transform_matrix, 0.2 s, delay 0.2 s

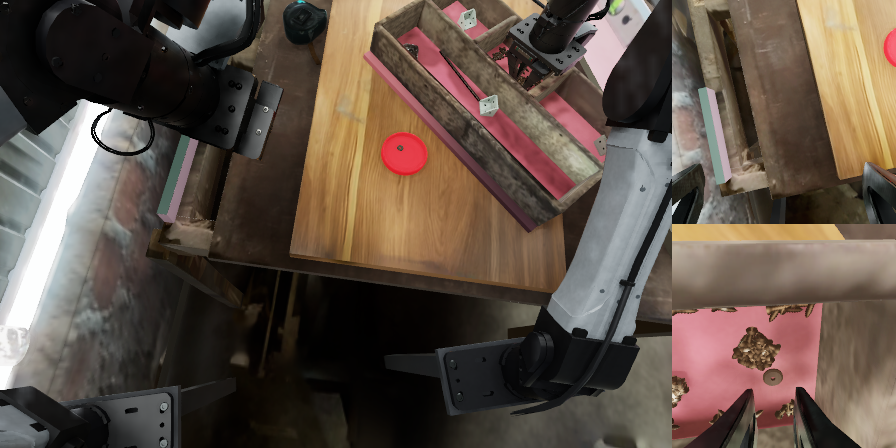R 447 -403 64, -8 -3 -100, -85 -52 8, 23. L 307 64 240, 40 -19 -89, -45 -89 -2, 91. Camera 54 2 598, 31 -10 -95, -13 -99 6
right matrix: 0.516 -0.853 -0.077 0.447 -0.856 -0.516 -0.032 -0.403 -0.013 0.082 -0.997 0.064; gripper: 0.023
left matrix: 0.794 -0.454 0.404 0.307 -0.412 -0.891 -0.190 0.064 0.446 -0.015 -0.895 0.240; gripper: 0.091

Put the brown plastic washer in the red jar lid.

right matrix: 0.516 -0.853 -0.083 0.446 -0.857 -0.515 -0.030 -0.403 -0.017 0.086 -0.996 0.054
left matrix: 0.794 -0.454 0.404 0.307 -0.412 -0.891 -0.191 0.063 0.447 -0.015 -0.895 0.240
